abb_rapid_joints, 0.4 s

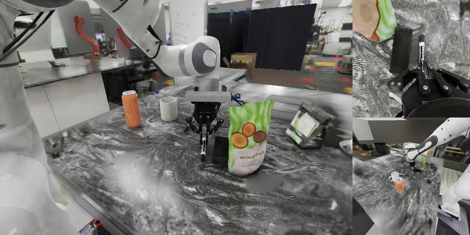R joints -16 8 13 -120 -13 112 -30, 491 -64 20, -27 -17 -95, -53 85 0, 15. Camera 33 -367 383, 65 62 -44, 67 -74 -5
MoveAbsJ [-15.6,8.1,13.1,-119.9,-12.5,111.6,-29.7], vmax, fine, tool0;
g_MoveTo 14.7;

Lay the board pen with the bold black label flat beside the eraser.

MoveAbsJ [-15.3,6.7,13.2,-118.2,-11.6,108.7,-30.0], vmax, fine, tool0;
g_MoveTo 26.0;
